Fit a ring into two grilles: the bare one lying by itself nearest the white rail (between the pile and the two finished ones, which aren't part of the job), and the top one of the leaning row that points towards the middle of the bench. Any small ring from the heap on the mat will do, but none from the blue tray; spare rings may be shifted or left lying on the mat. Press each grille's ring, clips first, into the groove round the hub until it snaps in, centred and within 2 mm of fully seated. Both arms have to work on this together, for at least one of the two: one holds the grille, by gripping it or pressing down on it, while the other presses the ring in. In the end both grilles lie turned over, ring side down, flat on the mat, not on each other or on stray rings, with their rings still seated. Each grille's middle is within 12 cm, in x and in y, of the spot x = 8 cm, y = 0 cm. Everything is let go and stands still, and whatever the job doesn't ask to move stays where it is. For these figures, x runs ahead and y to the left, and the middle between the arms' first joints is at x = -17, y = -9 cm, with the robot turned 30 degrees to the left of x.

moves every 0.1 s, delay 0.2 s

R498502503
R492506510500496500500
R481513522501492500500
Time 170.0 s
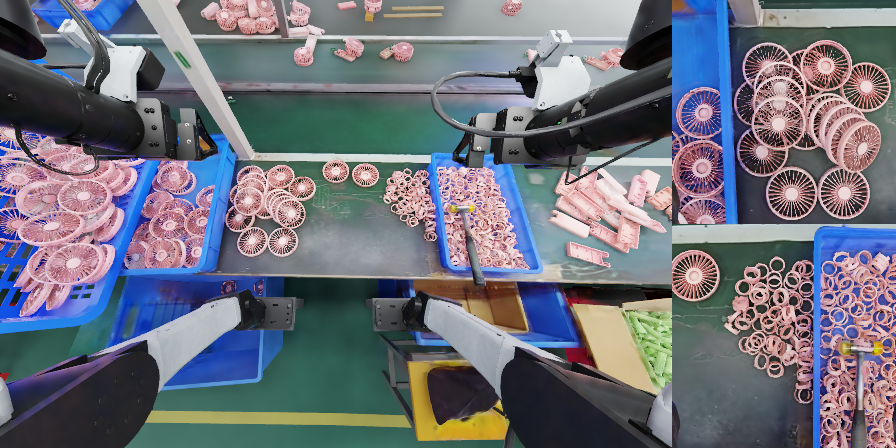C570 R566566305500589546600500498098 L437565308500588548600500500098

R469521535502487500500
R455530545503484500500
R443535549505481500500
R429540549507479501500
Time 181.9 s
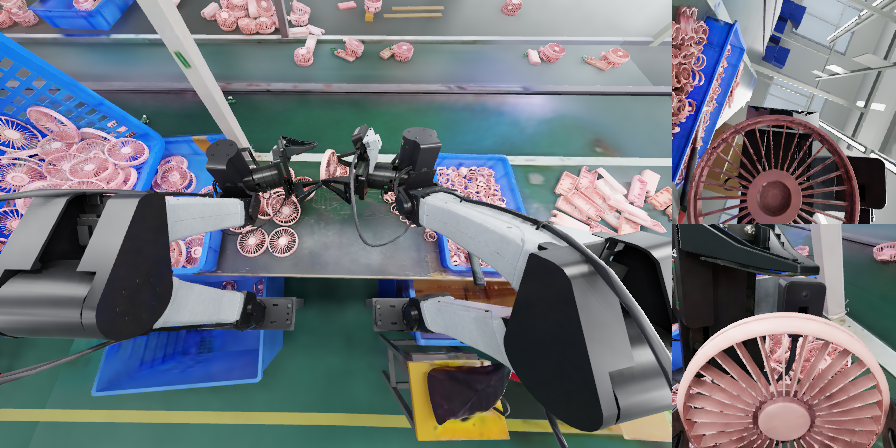C570 R498594320406519530533522592088 L492595323595503532490408538098

L509500495500503500500
L511500494499503500500
L511501493499503500500
L510501494499503500500
L507501496
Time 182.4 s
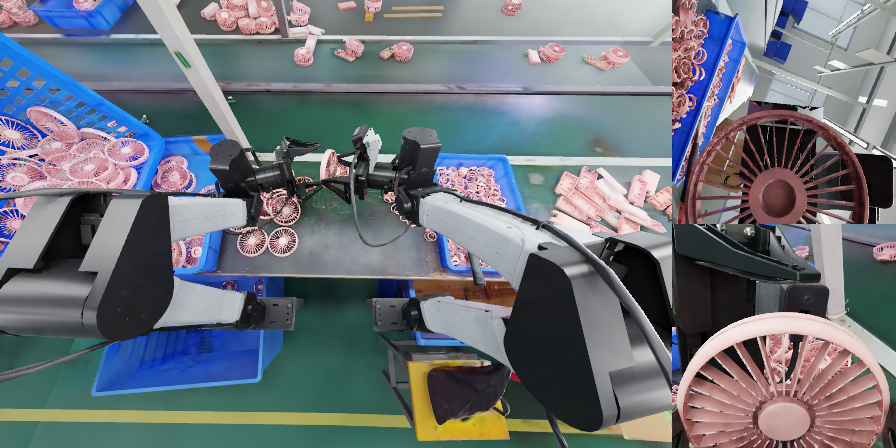C570 R498594320406519530533522592088 L495595322595503530491408538098

L507501496500502500500
L507501495
L508501495500503500500
L508501495
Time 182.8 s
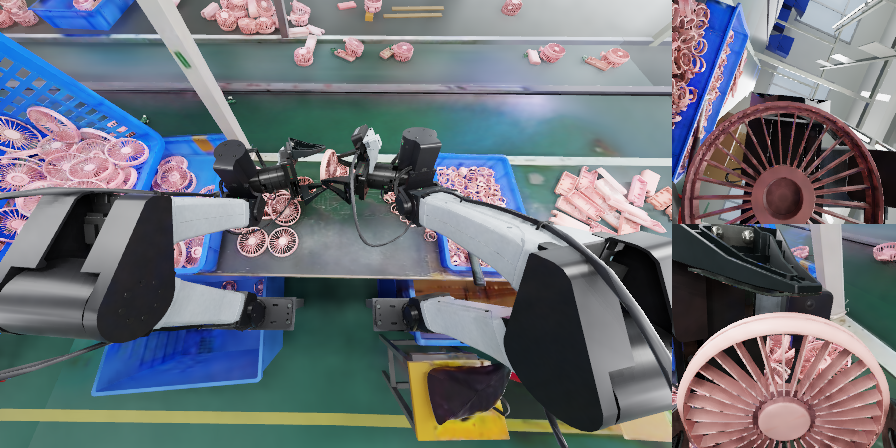C570 R498594320406519530533522592088 L497595321596503527492408538098

L505501496
L503501498
L502501499
L502501499
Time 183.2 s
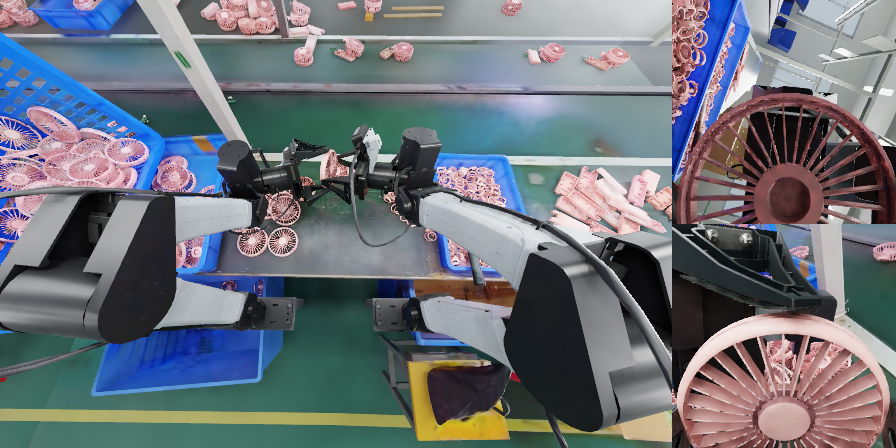C570 R498594320406519530533522592088 L499595320597503525493408538098

L502501499
L502501499
hold
hold
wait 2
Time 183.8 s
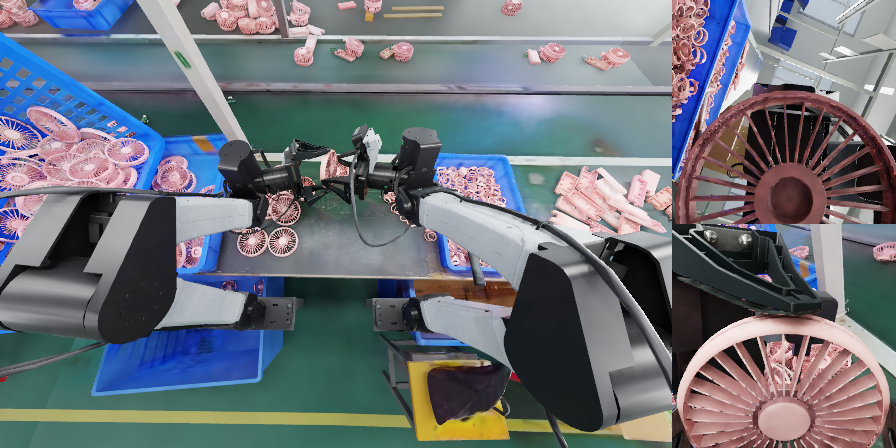C570 R498594320406519530533522592088 L499595319597503524493408538098

L499501500499500501460
L499501500499500501460
L500501500499500501460
L499500500500500500460
R500498501 L499500500500500500460
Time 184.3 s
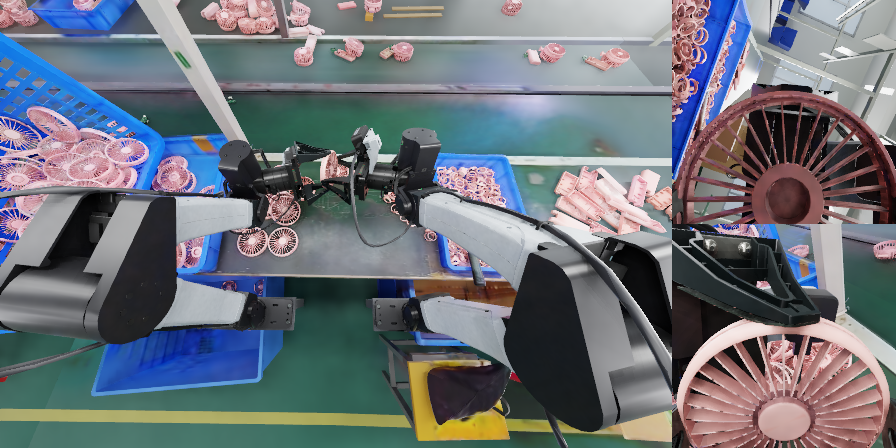C570 R498595319406519530534523591088 L499595319597503524493408539088

R500497501501500500514
R500498501501500500511
R500498501501500500510
R500498501
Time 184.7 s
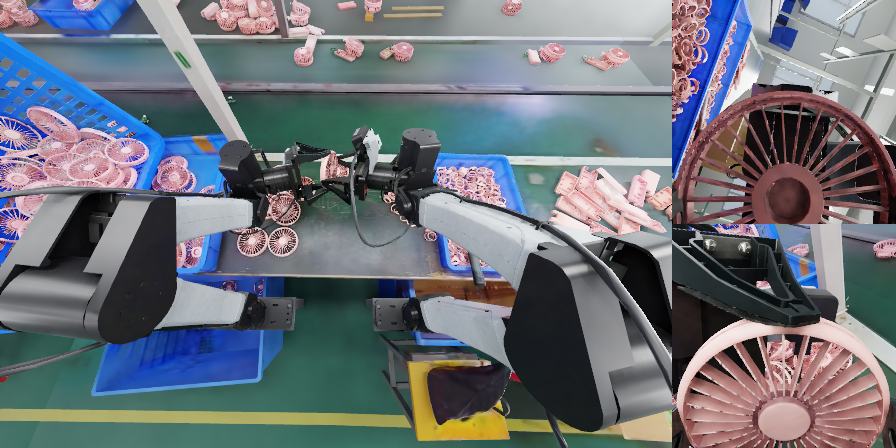C570 R498595319406519530534523591092 L499595319597503524493408540088

R500498501 L500498500
R500498501 L500498500
R511496497 L500498500
R522494494 L500498500
R533499492500497495495 L500498500
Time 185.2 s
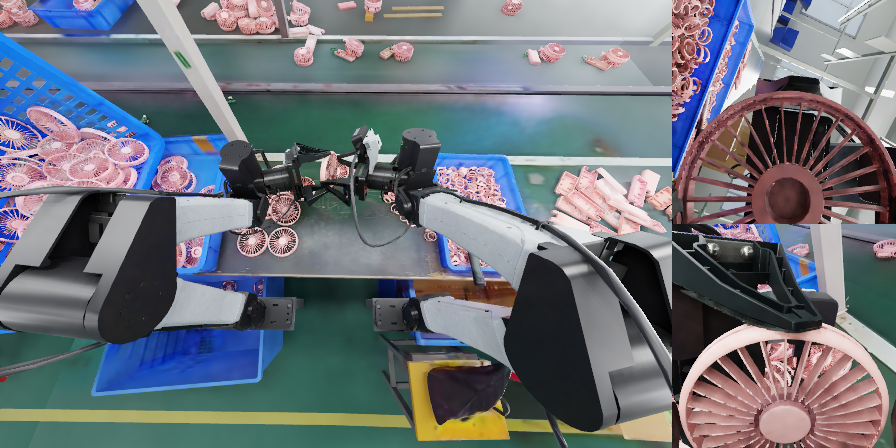C570 R498595319406519530534523591097 L499596319597504524493409540088

R540508491499495489495
R539518491496491483490
R538525487495488480492
R537534483491487479489
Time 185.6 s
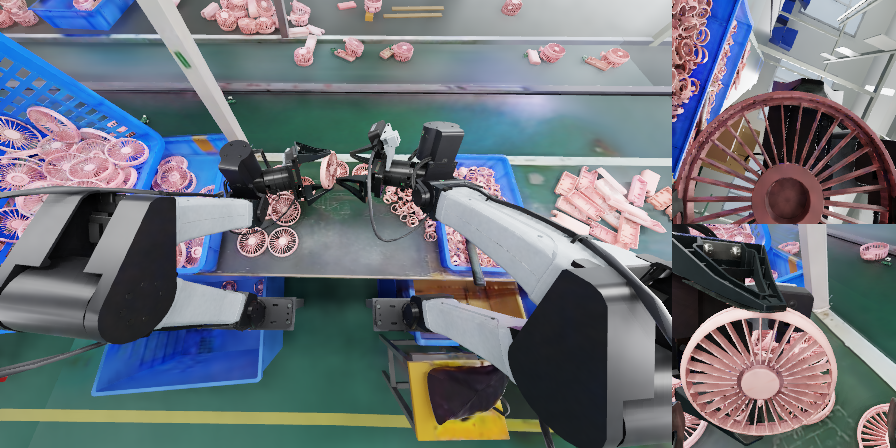C570 R509592321408524531535515592091 L499595319597503524493408539088

R538541477489486478492
R539541475488487478489
R539536474489487477492
R539533475490487477489
